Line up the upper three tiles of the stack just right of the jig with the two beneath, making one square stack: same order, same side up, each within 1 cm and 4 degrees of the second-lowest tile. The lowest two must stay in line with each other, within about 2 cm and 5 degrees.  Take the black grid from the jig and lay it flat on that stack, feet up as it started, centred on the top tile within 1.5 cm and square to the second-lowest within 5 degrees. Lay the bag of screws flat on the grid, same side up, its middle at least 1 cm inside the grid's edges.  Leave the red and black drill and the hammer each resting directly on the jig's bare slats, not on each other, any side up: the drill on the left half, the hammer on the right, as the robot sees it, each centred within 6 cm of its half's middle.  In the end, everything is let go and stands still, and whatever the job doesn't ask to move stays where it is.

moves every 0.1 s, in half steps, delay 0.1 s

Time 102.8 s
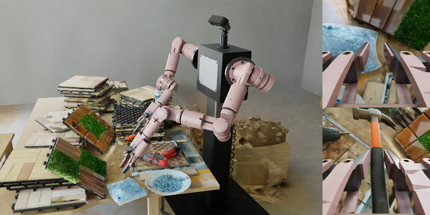C521 R472703681438572468432472568026e523661770 L458709590443581510454458578041e569649573

R601504522500506500490 L538504418556468522540
R592510521498506499490e530506505 L538504418556466521528e599534485
R571522515e514506507 L534508423558466523511e582534502
R553532511 L532514431558466523500
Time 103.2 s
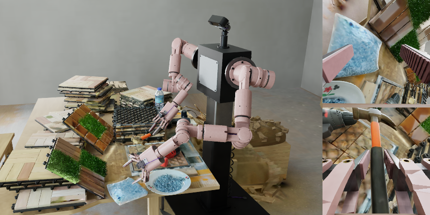C521 R491706686437572470435472570026e531663771 L464708574425561525451423540080e589656567

R540546508 L529534438543474516500
R531554507 L522546444528484510500
R523548506 L512568462515492505500
R519542505e497500501 L503580475506496502500
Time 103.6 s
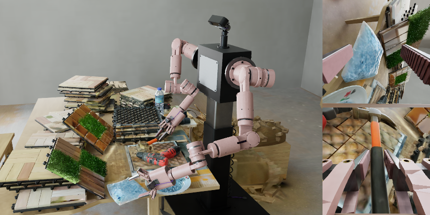C521 R498716687437572470435472570026e533665773 L470720561417549527454413516080e592660571

R512532502e490498498 L498568489
R500522500 L495548492
R500512500500500500520 L495520496
R499504502500500500520 L496500501
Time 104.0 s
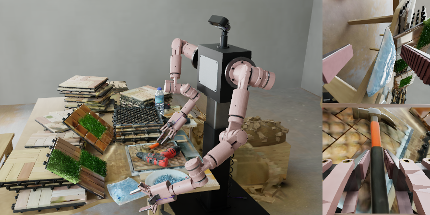C521 R500721687437572470434472570027e533665774 L470732559417549527453413515080e583659574

R499500502500500500518
hold
hold
hold
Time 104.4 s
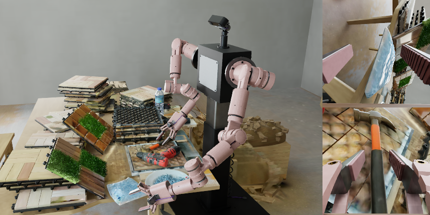C521 R500720687437572469434473570045e533665774 L470731560417548527454412515080e581658575

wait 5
R511476506 L485502512
R523454513 L468506524
R513434524 L461506532500502500500
R500422536 L460502534
R483408551 L464500529500502500500
